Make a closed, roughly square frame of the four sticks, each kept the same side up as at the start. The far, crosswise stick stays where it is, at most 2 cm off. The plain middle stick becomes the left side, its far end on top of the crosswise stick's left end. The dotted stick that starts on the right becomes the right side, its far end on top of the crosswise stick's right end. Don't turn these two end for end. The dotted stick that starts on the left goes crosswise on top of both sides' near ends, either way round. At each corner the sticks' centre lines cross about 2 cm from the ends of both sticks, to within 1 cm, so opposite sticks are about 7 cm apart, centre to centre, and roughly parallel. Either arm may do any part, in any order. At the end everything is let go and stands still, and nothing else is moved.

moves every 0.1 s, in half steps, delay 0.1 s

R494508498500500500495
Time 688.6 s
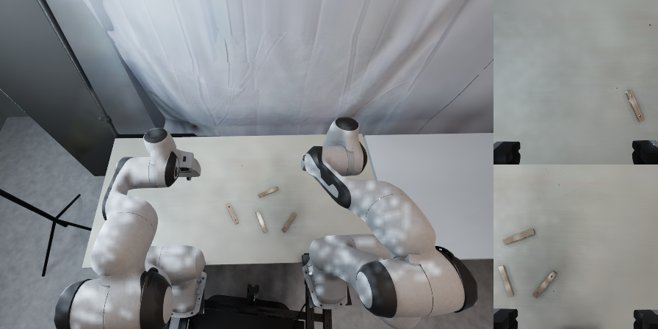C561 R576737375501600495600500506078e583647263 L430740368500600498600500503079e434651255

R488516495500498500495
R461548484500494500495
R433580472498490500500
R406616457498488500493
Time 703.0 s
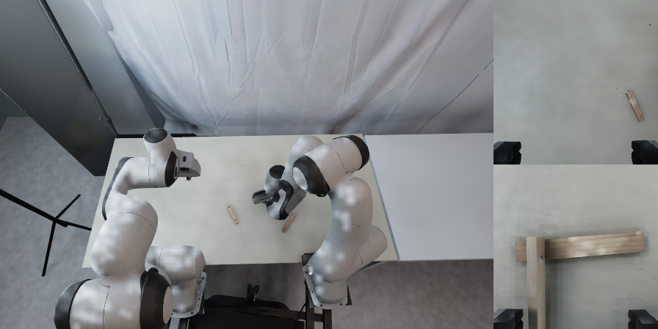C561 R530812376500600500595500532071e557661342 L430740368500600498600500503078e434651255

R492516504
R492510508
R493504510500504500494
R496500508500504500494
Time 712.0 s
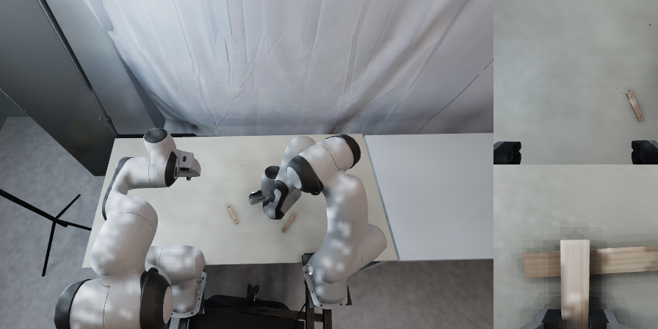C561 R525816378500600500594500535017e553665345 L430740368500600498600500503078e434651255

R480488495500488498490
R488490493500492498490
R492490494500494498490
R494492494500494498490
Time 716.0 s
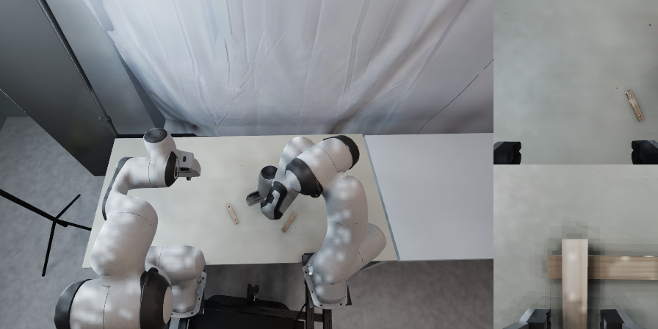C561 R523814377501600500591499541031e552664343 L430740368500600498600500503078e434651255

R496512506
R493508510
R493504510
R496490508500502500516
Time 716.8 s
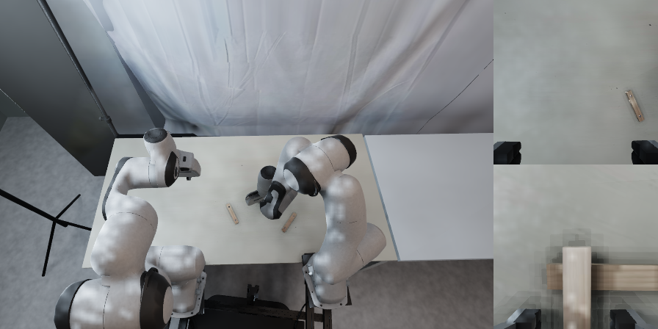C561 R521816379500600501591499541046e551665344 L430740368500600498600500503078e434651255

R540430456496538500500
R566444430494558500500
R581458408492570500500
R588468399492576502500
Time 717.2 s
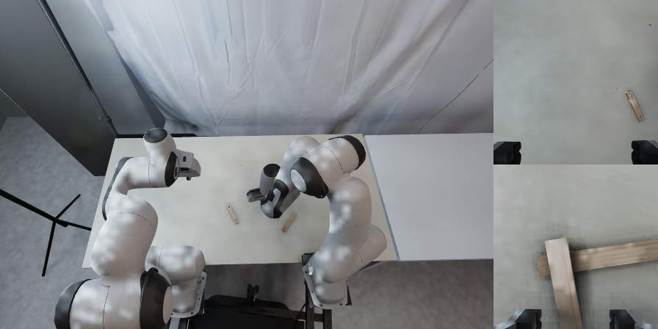C561 R525811376500600499598500522046e555661341 L430740368500600498600500503078e434651255

R590470399492580502500
R590472401492580502500
R589472405494582502500
R585476409494578502500
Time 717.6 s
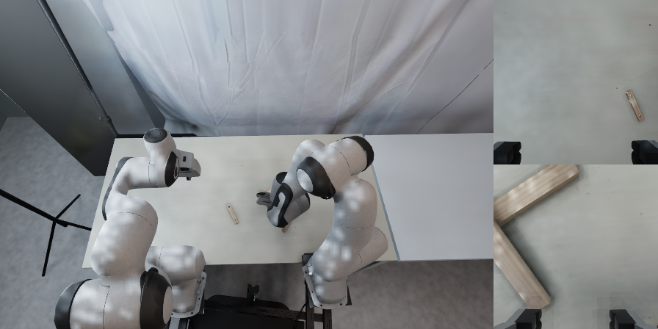C561 R537811364499600494598500481046e559658340 L430740368500600498600500503078e434651255

R583480412496576500500
R570492428496560500500
R555502441498546498500
R536510458498528498500
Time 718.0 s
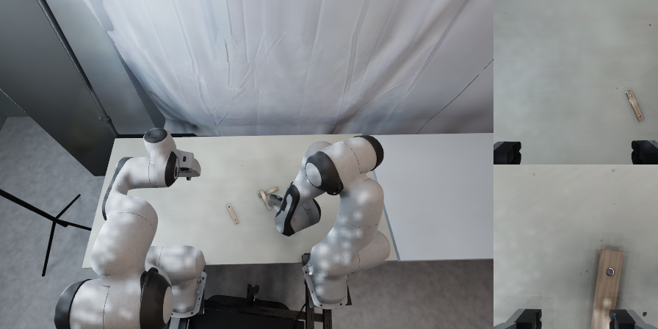C561 R547811354495600493585500447046e565658342 L430740368500600498600500503078e434651255

R520520469498516500500
R509518476498508500500
R509514480498506500500
R509508486
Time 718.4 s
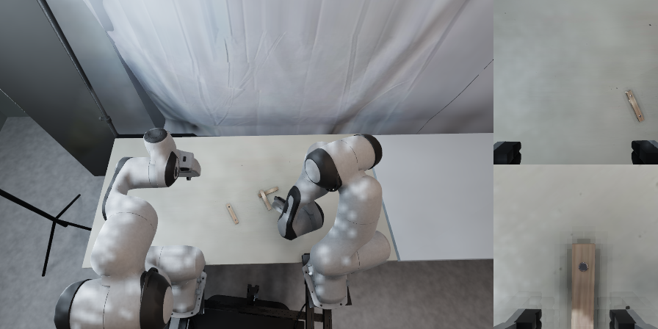C561 R550813351495600493581500441046e566660345 L430740368500600498600500503078e434651255

R507502490
R506500494
R506498494
R504498494
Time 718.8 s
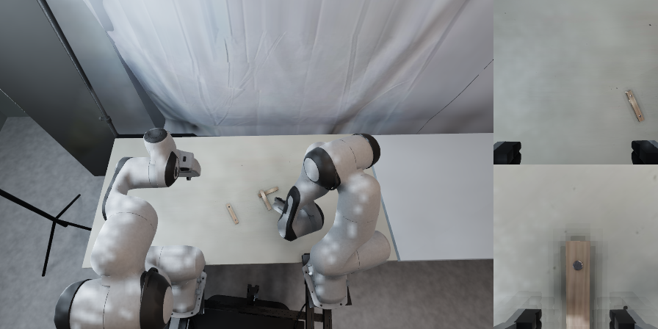C561 R550814350495600493580500440046e565661346 L430740368500600498600500503078e434651255

R502498492
R502498492
R502500492
R504500494
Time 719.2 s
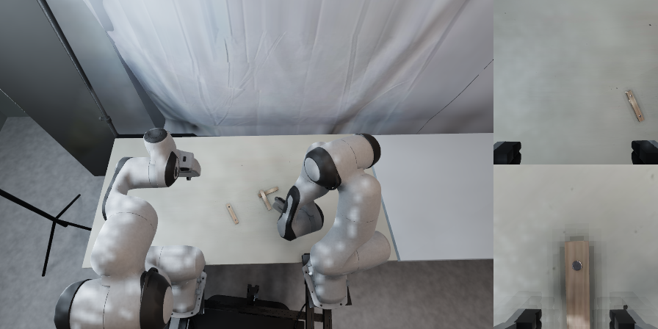C561 R550814350495600493579500438046e566661346 L430740368500600498600500503078e434651255

R504500494
R504498496
hold
hold
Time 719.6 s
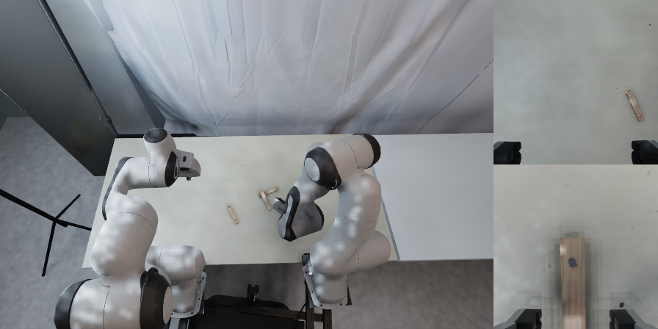C561 R551814349495600492579499439046e566661346 L430740368500600498600500503078e434651255

hold
hold
hold
R500504502
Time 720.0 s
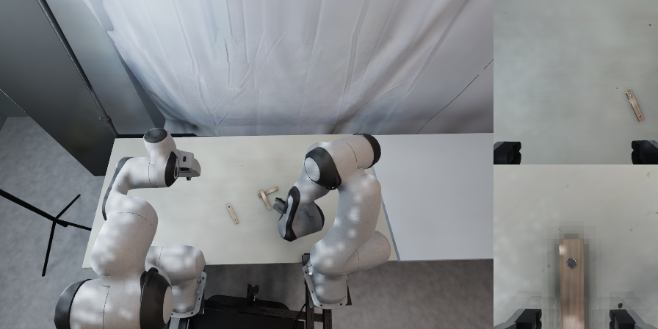C561 R551814349495600493579499439046e566661346 L430740368500600498600500503078e434651255

R500508502500498500500
R498512502
R498516500500496500500
R498518500
R498518502
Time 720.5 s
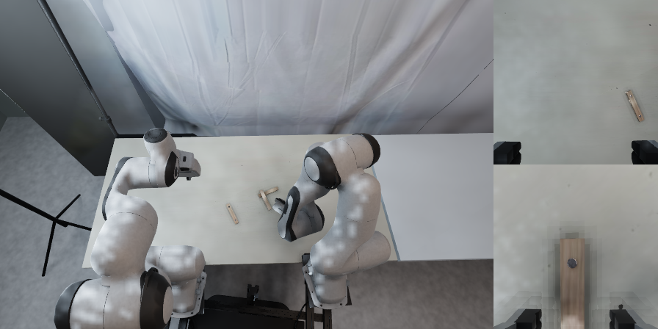C561 R551814349495600493580500440046e566662347 L430740368500600498600500503078e434651255

R498518504
R498516506
R498514508
R497512510
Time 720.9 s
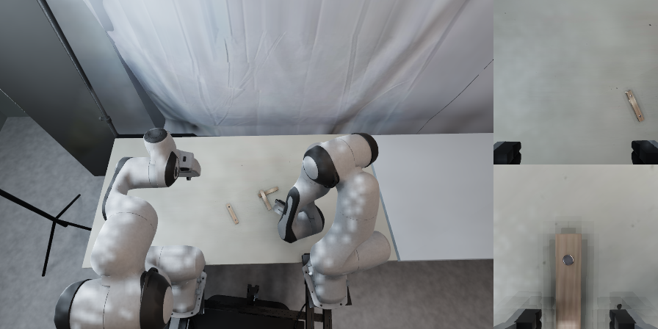C561 R551815348495600493581500441046e565663348 L430740368500600498600500503078e434651255

R497512512
R497512512
R497510510
R498510508
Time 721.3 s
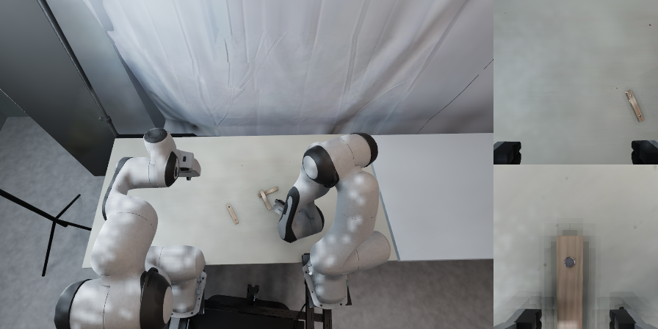C561 R551816348495600493581500441046e565664349 L430740368500600498600500503078e434651255

R498506504
hold
hold
hold
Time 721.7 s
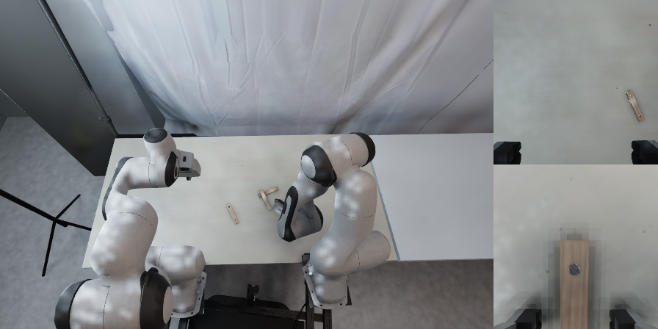C561 R551817349495600493581500441046e564665350 L430740368500600498600500503078e434651255

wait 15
R500498498
hold
R500498498500502500460
R500498498500502500460
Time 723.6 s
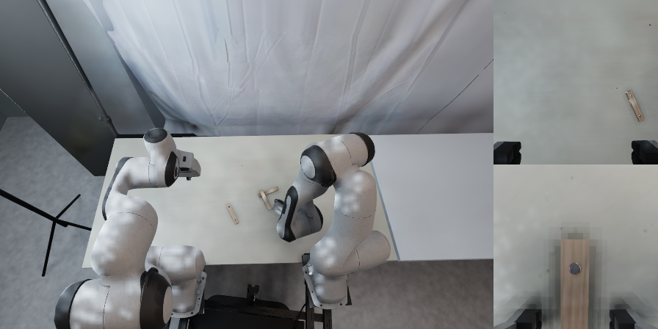C561 R551817349495600493581500441037e564665350 L430740368500600498600500503078e434651255

R500498498500500500471
R500498498500500500482
R500498498500500500482
R500498498500500500482
R500488500
R500478500
R498456504500498500490
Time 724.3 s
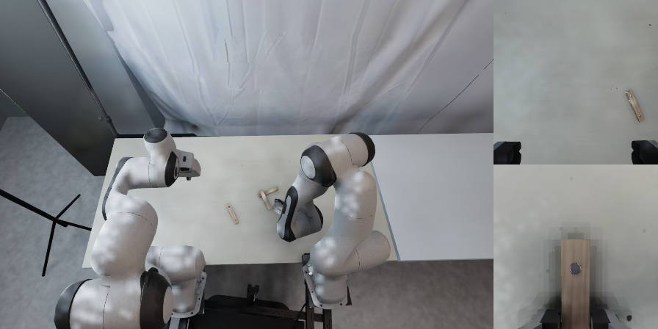C561 R551817349495600493581499441018e564664349 L430740368500600498600500503078e434651255

R496436508500496500490
R489438523502480500490
R486446539504464500490
R479464561506442500490
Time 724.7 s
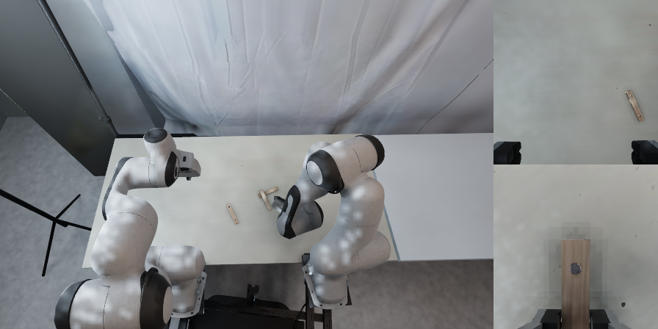C561 R550811351496600492582499443018e566657341 L430740368500600498600500503078e434651255

R472484575508426502490
R465498592508418500490
R462508600506416500490
R462514604506414498490
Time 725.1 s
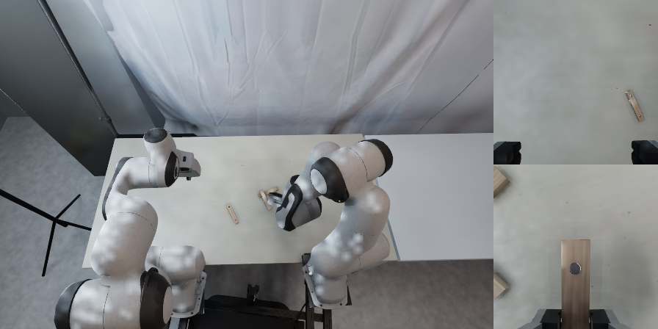C561 R547805361498600495596501473018e567653334 L430740368500600498600500503078e434651255

R462518606506412498490
R464528602504416498490
R466538598504418498490
R473556581502434498490
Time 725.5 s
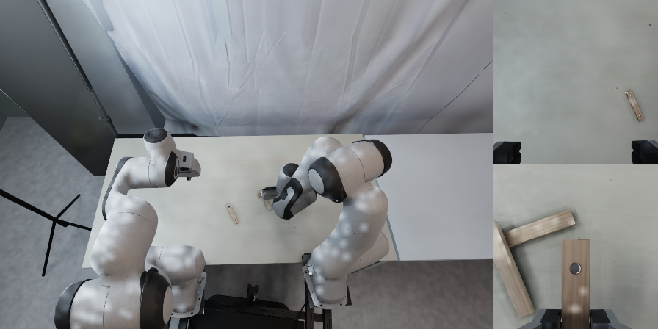C561 R541803375499600500599501513018e566653335 L430740368500600498600500503078e434651255

R480570565500446498490
R490576541498464498490
R494576528498476498490
R497564518498484500490
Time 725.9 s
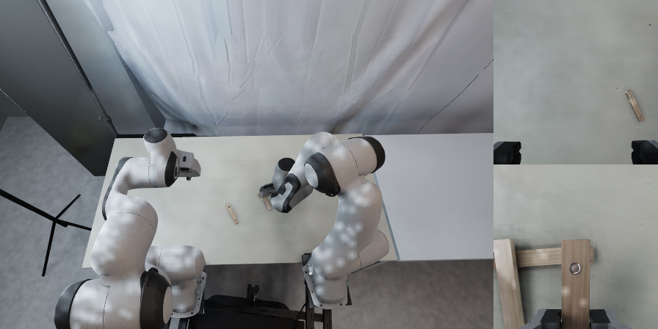C561 R538806382500600501594500534018e564657340 L430740368500600498600500503078e434651255

R495552516500486500490
R495542514500486500490
R497536516502488500490
R497534516502488500490
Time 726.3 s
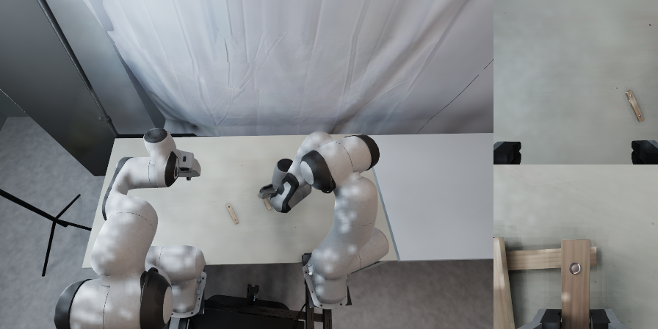C561 R538810383501600500594500535018e562660343 L430740368500600498600500503078e434651255

R497534514502488500490
R499534510500492500490
R500530504498494500490
R500522498
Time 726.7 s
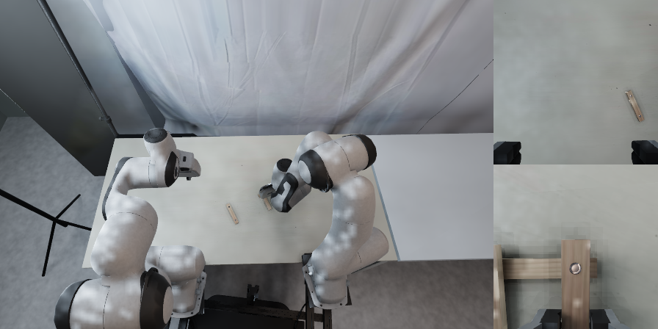C561 R538812385500600501592499539018e561661345 L430740368500600498600500503078e434651255

R500512496
hold
R502494498
R502492498
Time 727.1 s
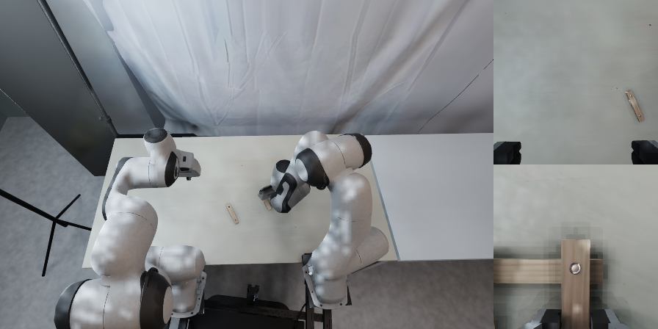C561 R538815385501600500591499540018e560664348 L430740368500600498600500503078e434651255

R502490498
R502492498
R502492498
R502492498
R502492498
R502492498
R502492498
R502492498
R502494496
R504496494
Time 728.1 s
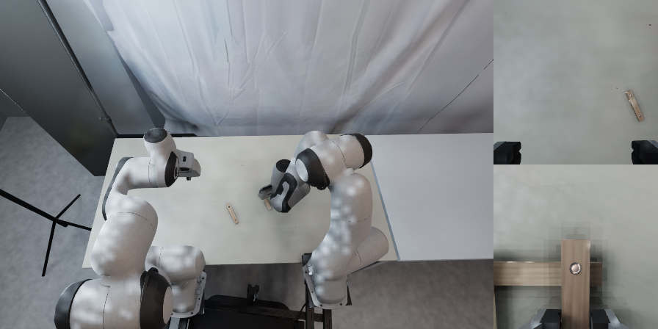C561 R537814385500600501591499540018e560664348 L430740368500600498600500503078e434651255

R504498492
R504500494
R502500496
hold
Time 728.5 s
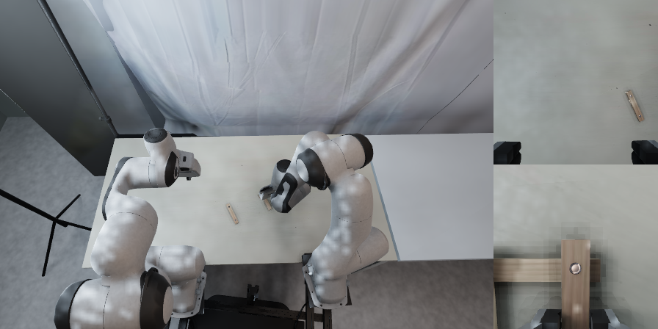C561 R538814385500600501592499540018e561663347 L430740368500600498600500503078e434651255

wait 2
R498504500
R498508500
R498512500
R496516500
R496516500
R496518500
R496518500
R496518500
R496518500500500500514
R496518500500500500513
R496518500500500500513
R496516502
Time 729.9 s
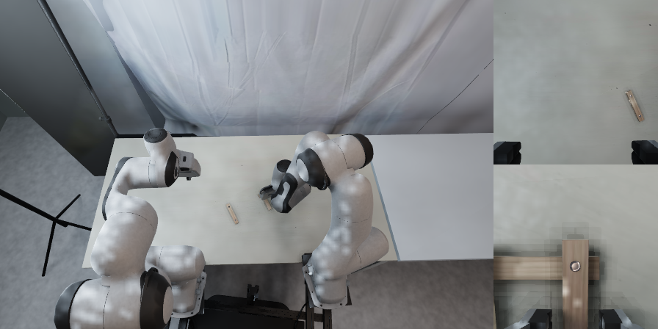C561 R538814384501600500592499540032e561664347 L430740368500600498600500503078e434651255

R496514504
R496508508
R497504510
R497502510
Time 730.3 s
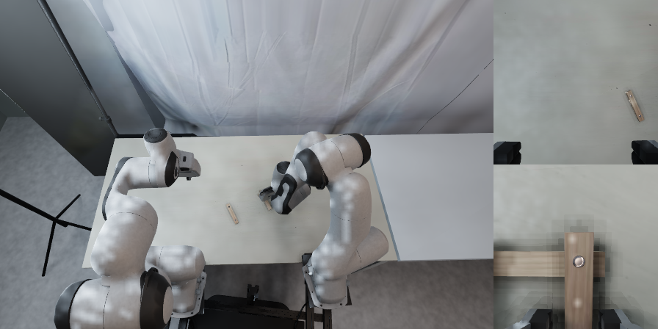C561 R538816383500600500591500541031e560665348 L430740368500600498600500503078e434651255

R498486508500500500514 L506508498500498500495
R498474504500500500514 L512516499500496500495
R504442500500502500508 L540552494498490500492
R508412496 L567586492498484500500
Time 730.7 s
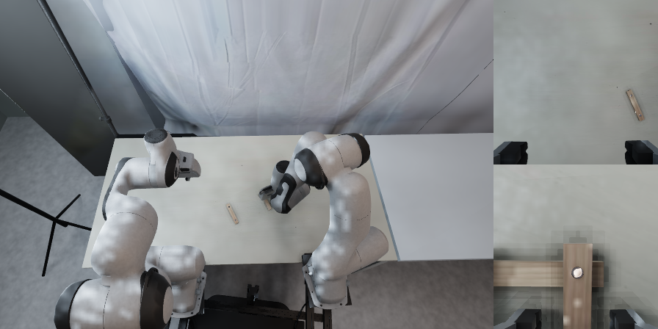C561 R538816385500600501591499541046e560664348 L430741368500600498600500503069e434651255

R542388494498508500500 L595620489498478498493
R579376490498514500500 L609644488496474498495
R627372481498520500500 L615654488494472498493
R658376473498524500500 L615656490492472498500
